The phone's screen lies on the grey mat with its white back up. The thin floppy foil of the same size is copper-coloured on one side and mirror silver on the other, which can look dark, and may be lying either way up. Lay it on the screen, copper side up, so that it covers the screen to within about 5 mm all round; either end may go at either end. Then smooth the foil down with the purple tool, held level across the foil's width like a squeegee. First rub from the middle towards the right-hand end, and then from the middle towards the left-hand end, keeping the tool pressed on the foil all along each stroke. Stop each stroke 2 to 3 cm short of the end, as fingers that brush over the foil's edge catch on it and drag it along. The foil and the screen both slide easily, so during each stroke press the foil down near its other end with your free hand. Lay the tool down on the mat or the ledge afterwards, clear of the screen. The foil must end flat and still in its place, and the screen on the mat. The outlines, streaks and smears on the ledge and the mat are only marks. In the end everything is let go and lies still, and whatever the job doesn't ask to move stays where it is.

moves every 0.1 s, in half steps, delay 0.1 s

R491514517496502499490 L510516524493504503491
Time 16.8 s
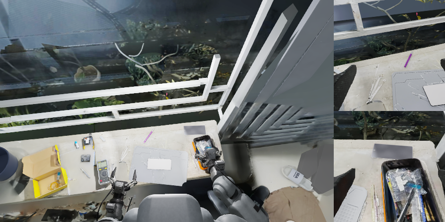C564 R554795345489560579599499514101e619754214 L446790316512526596599499488100e424738161

R481528533490502500490 L519532548485510505491
R481524535492502500493e501524567 L519518550489510504493e461558545
R485522538494504499488e507512573 L519516550491510504489e462558552
R482530539490502498490 L522528555486512508490
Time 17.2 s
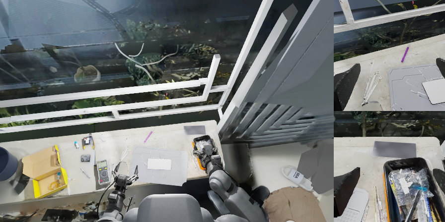C564 R551800351491565576599499512090e617760222 L449796323516536592598501482091e419747168

R481526535492502500493 L517520550491510506493
R485524538494502501488e493516560 L519520552491510504489
R480532539490502500489e494510572 L522534555485510505491
R487526534492502499493 L519522550489508504493
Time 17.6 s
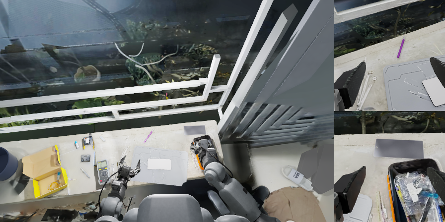C564 R547806357492570571599500511076e614765234 L453803333521546586597503475078e414759180

R483526535492502499488 L521520551489510504489
R481532537490504498490e481512566 L522532555485512505490
R483524535492504500493e497496567 L516520554489510504493
R487526536492502499488 L519522552489510506489e467530589
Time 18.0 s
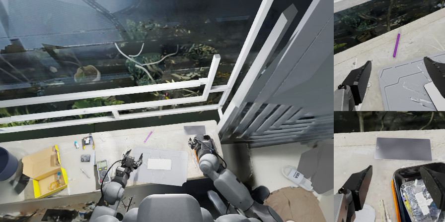C564 R543812364494574566600501509062e611768246 L457809343525556579595503467066e409769196

R484532540490502498489 L522532557486512508490e462528605
R483528533492502500493e487498557 L517524552489510506493
R487524534492504499488e492488562 L517526550487508504489
R489530539491504496490 L518534554486512510490
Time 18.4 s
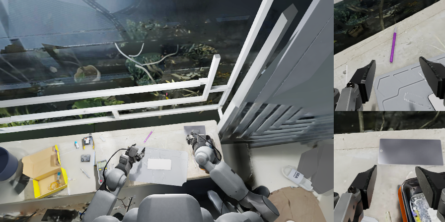C564 R540818371495579562600501507050e607769257 L462815353529564571592502461055e400772216

R483524533492502499493 L513528549490512510493e422452632
R486528530492502500493e488488553 L513530549488512510489e443448630
R485532536492504500494e490480561 L518538554482512509490
R492522531494502497500 L507524548488508508493
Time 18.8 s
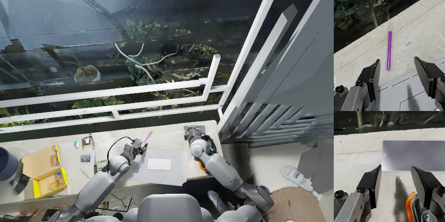C564 R536823378496582557600501505039e604768267 L466822362532573561588501453042e385763243

R491522525496502497500 L504522544493506507495
R489524524496502499500e492482541 L508530534491506504500
R490524522496500499500e499474547 L507526536493506505500
R496512520 L506518523495504503500
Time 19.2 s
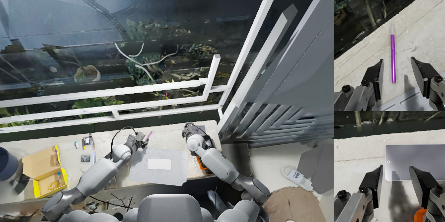C564 R534828383497584554600501504037e601765276 L468827370532578554586501449035e384758260

R497512514496502499495 L506516520497502504500
R492512511496502501495e502476531 L507516516496502501500e498478540
R494510511e510468534 L505514515496504501500e496472542
R502508513 L495510517
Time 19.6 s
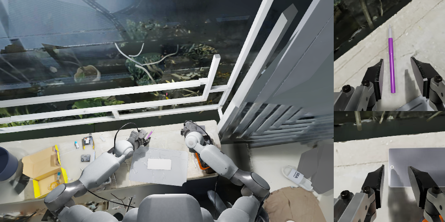C564 R533831385498585552600501503033e601762281 L470830373532580551585500447035e385755267

R498510510 L499510514498502502500
R496508509e501478525 L506510509e500480531
R494506509498500500500e505470529 L504508513498502502500e499472536
R500504510 L498510512
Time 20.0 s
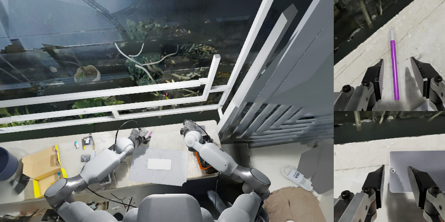C564 R532832387498586552600501503032e602758285 L471832375532581549584499446035e385752273

R501502506 L497504507
L502502500e500492510
Le500492508
L497500504
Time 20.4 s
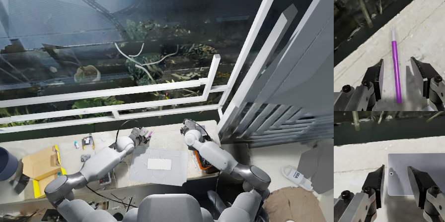C564 R532833388499586551600500503032e602756287 L471833376532581548583500445035e385749275

L497500504
hold
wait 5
R498506498 L499504496
R497512495 L497510493
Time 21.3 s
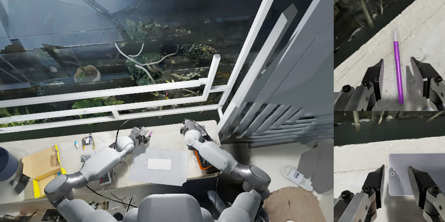C564 R532833388498586551600500503032e602756287 L470833377532581549584500445035e384749276

R497512493 L496512491e493480513
R498514491e506482511 L496516489e491474517
R498514491e508478514 L493512495
R503510494 L495510493
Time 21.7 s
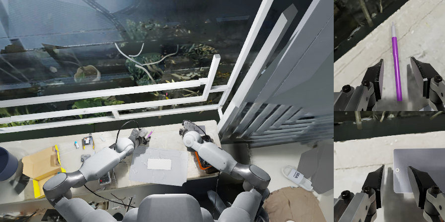C564 R530835387498586551600501503032e602756288 L470835375532581549584500445035e383746277

R505506497 L495512495
R504504499 L497516495e499484514
R504502501e506484509 L499520494e501480518
R504502501e506482511 L494516499
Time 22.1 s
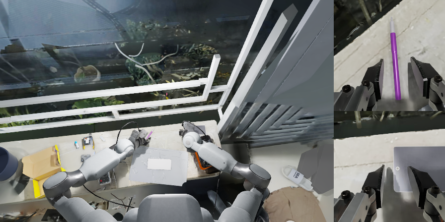C564 R530836386498586551600501503032e602754289 L470838375532581549584500445035e383745278

R506498503 L496514501
R504500501 L500516500
R504502499 L503516496e504492513
L501520494e503488515
